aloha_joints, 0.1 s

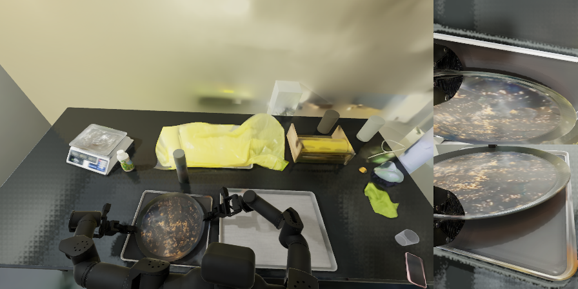R joints -65 -18 83 -64 -134 53 -16, 393 126 34, -17 72 -67, 16 -65 -74, 5. L joints -37 79 -60 -56 71 60 -71, 286 518 33, 19 -72 -67, 17 -65 74, 4. Camera -42 39 1235, 65 4 -76, 9 -100 2
[-0.650, 1.381, -1.039, -0.970, 1.233, 1.044, -1.242, 0.04, -1.137, -0.315, 1.451, -1.121, -2.342, 0.928, -0.288, 0.04]

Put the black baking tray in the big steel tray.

[-0.650, 1.375, -1.040, -0.963, 1.230, 1.041, -1.248, 0.00, -1.133, -0.307, 1.453, -1.116, -2.334, 0.928, -0.278, 0.00]
